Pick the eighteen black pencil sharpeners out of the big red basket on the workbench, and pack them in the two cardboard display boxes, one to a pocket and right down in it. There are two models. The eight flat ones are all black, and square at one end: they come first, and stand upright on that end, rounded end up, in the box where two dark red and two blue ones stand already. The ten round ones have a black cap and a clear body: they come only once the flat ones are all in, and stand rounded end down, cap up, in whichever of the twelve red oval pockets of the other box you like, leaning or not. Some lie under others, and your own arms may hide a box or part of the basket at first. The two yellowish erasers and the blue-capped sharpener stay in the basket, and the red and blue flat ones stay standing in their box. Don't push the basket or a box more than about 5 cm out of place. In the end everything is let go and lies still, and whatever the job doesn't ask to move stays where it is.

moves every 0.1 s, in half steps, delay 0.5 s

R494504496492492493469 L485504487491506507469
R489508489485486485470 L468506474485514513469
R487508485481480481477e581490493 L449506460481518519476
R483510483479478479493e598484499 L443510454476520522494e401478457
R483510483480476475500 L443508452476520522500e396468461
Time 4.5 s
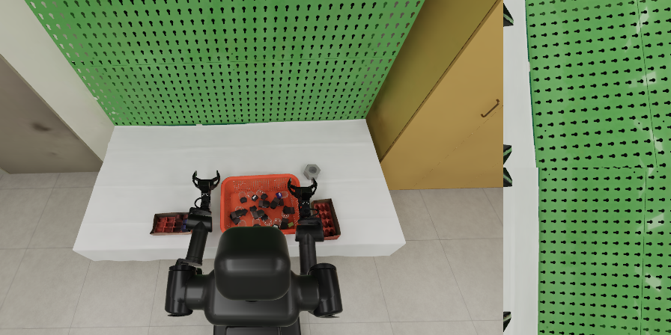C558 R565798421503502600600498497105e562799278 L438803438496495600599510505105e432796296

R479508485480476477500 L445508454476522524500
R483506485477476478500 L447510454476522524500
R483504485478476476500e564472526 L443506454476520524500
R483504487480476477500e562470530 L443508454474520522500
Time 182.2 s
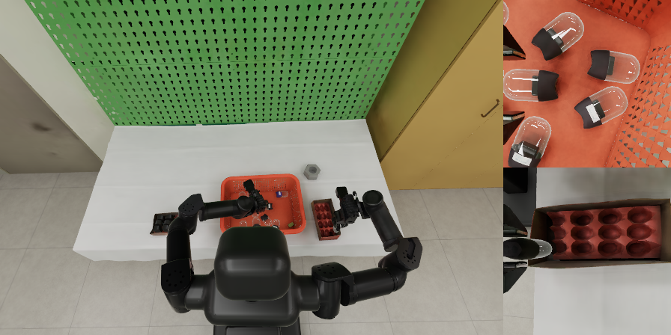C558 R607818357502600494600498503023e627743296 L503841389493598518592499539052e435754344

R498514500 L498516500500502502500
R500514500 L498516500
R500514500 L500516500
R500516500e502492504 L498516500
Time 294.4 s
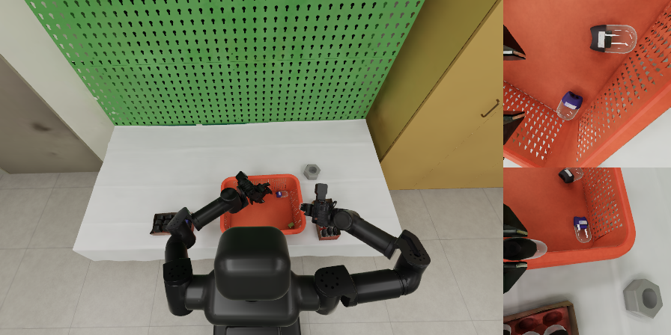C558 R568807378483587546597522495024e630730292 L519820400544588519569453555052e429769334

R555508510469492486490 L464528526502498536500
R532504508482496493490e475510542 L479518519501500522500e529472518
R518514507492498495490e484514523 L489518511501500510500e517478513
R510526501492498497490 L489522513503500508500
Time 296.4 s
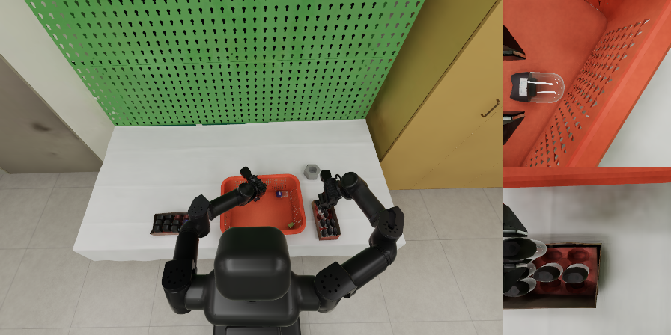C558 R591817381500600501600500504024e618733317 L503838412494597522583493555052e447758342

R496516498 L502514504506502502500
R498514500 L498516504504502502500
R500514500 L498516504
R500514502 L498516502
R500514500 L500516502
R500514500 L500518502
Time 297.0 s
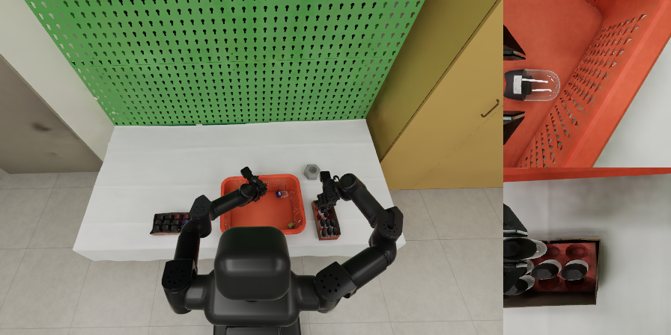C558 R591819381503600501600497502024e618734317 L504840413492596525584493554052e449759342

R500514500 L500518502
R500514502 L498518500
R502514502 L498516502
R504514500 L498516502
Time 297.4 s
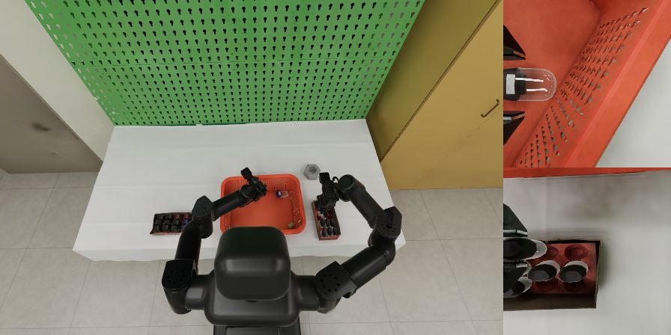C558 R591822381503600501600497502024e617735317 L503843414492596527584492554052e450759342

R504514500 L500516502
R504514502 L500518500
R504514502 L500518500
R504514500 L498516502
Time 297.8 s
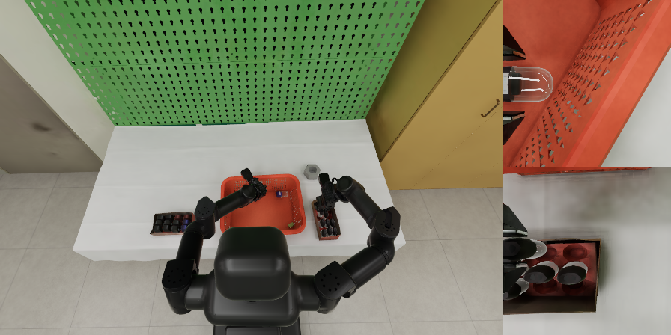C558 R591825381503600501600497502024e617736318 L503846415492596527584492554052e453760341

R504514500 L496516500502500500500
R504508500 L498510498
L500506496
hold
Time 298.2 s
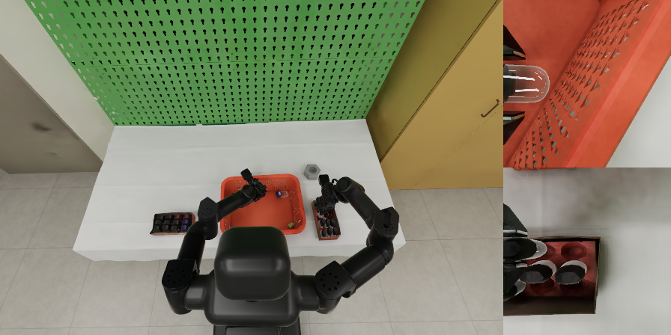C558 R592828381503600501600497502024e616737318 L503848416492596527584492554052e456761340

hold
R500506502
R500510502
R500512500
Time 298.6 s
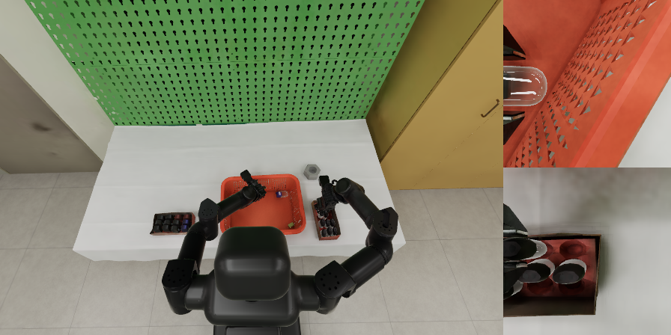C558 R592830381503600501600497502024e616738318 L502850416492596528584491554052e456761340

R502512500
R502512500
R500512500
R500512502502500500490
R500512502
